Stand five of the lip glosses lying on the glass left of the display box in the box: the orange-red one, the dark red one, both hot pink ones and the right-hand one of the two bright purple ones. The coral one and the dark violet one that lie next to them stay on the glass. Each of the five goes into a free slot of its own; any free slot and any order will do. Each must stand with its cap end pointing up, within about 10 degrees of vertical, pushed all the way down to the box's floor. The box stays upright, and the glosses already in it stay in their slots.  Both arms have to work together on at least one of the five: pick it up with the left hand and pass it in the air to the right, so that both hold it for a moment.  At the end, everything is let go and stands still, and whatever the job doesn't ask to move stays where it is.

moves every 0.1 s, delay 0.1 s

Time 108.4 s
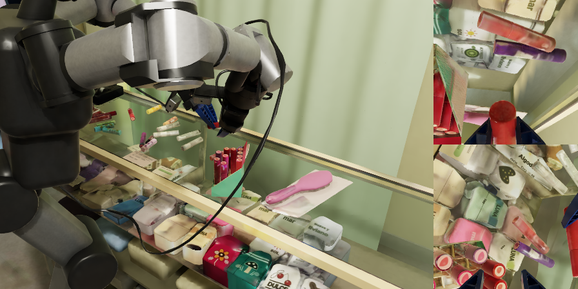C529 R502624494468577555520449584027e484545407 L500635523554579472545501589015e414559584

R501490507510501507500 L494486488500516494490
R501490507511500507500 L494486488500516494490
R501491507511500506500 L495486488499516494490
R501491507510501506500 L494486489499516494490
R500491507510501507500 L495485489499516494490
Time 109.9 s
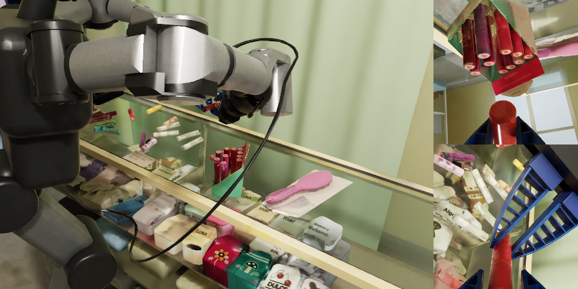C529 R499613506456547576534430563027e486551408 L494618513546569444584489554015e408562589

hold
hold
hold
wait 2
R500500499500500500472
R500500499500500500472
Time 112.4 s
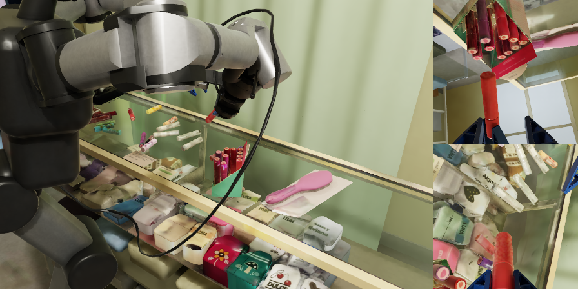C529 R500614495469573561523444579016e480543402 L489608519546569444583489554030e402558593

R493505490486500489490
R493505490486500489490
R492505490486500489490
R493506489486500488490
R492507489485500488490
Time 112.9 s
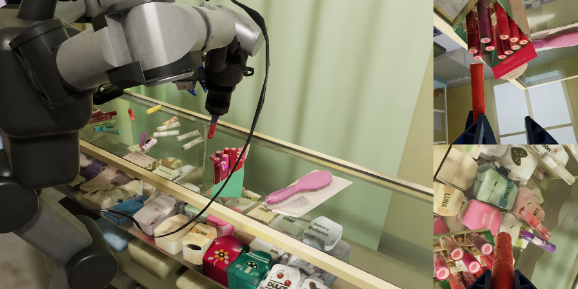C529 R498617489488591539516463592016e478539403 L489608519546569444583489554030e402558593

R492507489485500489490
R492507489485499489490
R493507488485499489490
R495504494491499494490
R496506495492499495490
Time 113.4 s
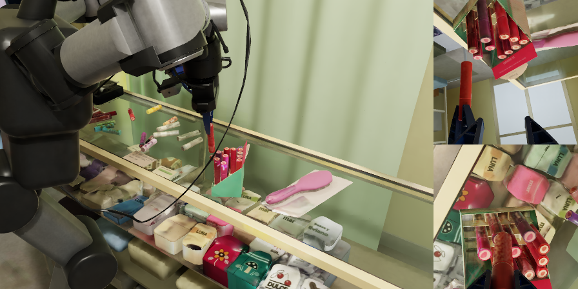C529 R495621484506599516512483598016e480535410 L489608519546569444583489554030e402558593

R498510491489501493490
R495510491490499494490
R497511493493499495490
R499514494494500496490
R498514494494500497490
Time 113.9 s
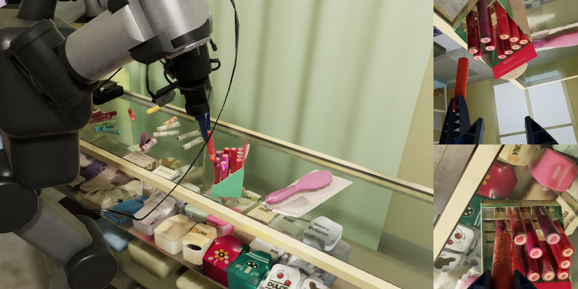C529 R495625480516599502512496599016e483533417 L489608519546569444583489554030e402558593

R499514495495500498490
R500514496497500499490
R500513497
R499511497498500500490
R500510498e501498507
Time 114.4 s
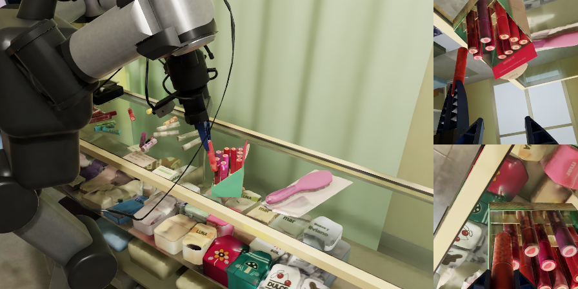C529 R495631479519598498512500599016e485534422 L489608519546569444583489554030e402558593

R500510498
R501508498
R501507499
R500507499
R500507498
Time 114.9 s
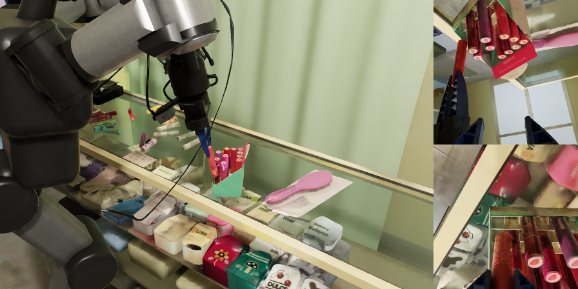C529 R496635479519598497512500599016e486534424 L489608519546569444583489554030e402558593

R500506498
R500505498
R500505499
R500505499
R500505499
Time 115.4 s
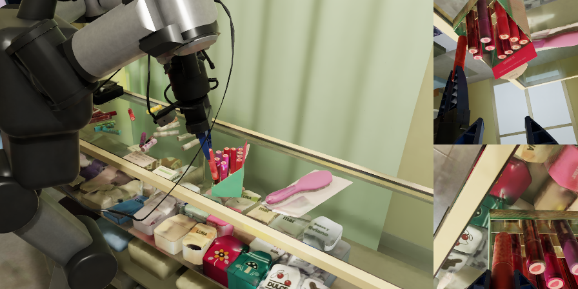C529 R496637479519598497512500599016e486535424 L489608519546569444583489554030e402558593

R501505499
R501505498
R500505498
R500504499
R500504499
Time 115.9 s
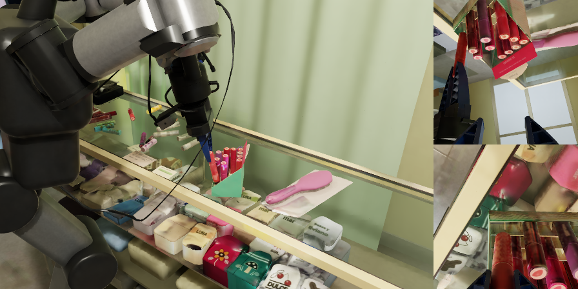C529 R496638479519598497512500599016e487535425 L489608519546569444583489554030e402558593

R501505499
R500505498
R500505498
R500504499
R499503499
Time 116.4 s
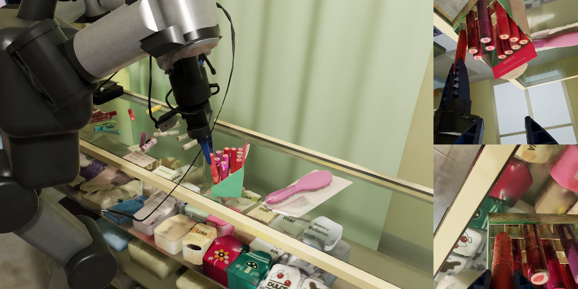C529 R496640479519598497512500599016e487536425 L489608519546569444583489554030e402558593

hold
hold
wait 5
R501503497
R500505495
R498505495501500502490
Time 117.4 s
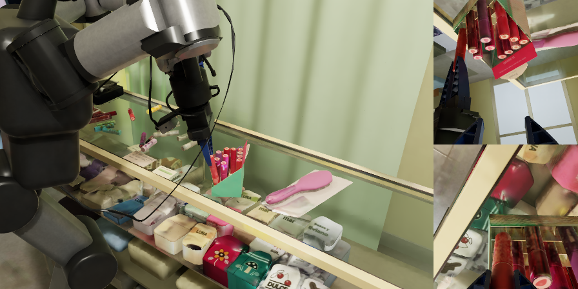C529 R497641478519598497512501599016e487536425 L489608519546569444583489554030e402558593

R498504497501500504490
R501504497501500505490
R504504498501500505490
R504505497500501506490
R505504498500501505490
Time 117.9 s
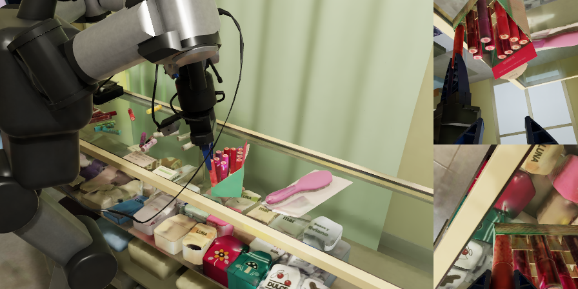C529 R497644477510599499511500599016e487538422 L489608519546569444583489554030e402558593

R504503499501501503490
R503503498501501503490
R502504498
R502504498500501502490
R501502499
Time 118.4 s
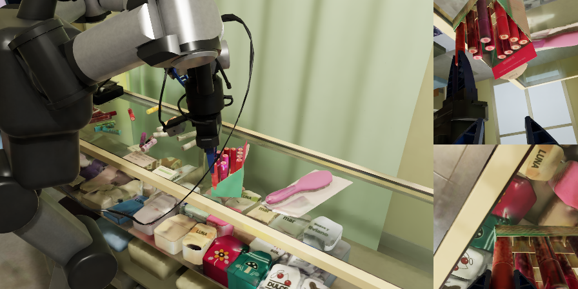C529 R498645476506600500512500599016e487539421 L489608519546569444583489554030e402558593

R501501500500500502490
R501502501
R502502502500500502490
R501501502
R502500502
